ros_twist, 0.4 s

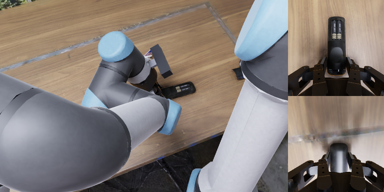R 444 -486 31, 1 0 -100, -100 10 -1, 36. L 472 -197 24, -5 -42 -91, -100 10 1, 39. Camera 2 58 879, 48 -21 -85, -40 -92 0

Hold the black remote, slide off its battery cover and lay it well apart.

right_twist: {linear: {x: 0.000, y: 0.002, z: -0.013}, angular: {x: 0.00, y: -0.01, z: 0.00}}
right_gripper: {position: 0.053}
left_twist: {linear: {x: 0.000, y: 0.000, z: 0.000}, angular: {x: 0.00, y: 0.00, z: 0.00}}
left_gripper: {position: 0.053}
